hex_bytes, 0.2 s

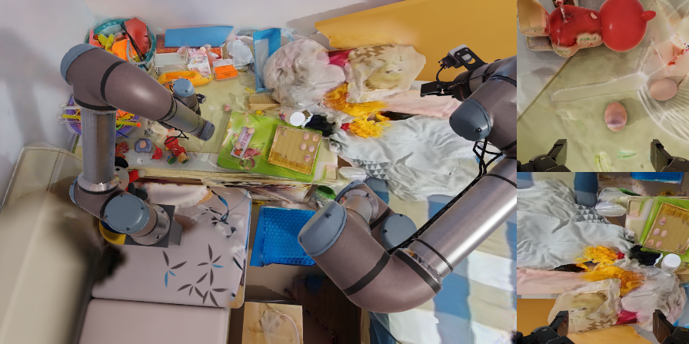R 520 697 494, -1 89 46, -100 -3 4, 88. L -280 1236 679, 0 100 1, -58 -1 81, 87. Camera 1295, 1 94 34, 100 -1 0

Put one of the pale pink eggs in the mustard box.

80080080080080080000081F80780C8087F8816018
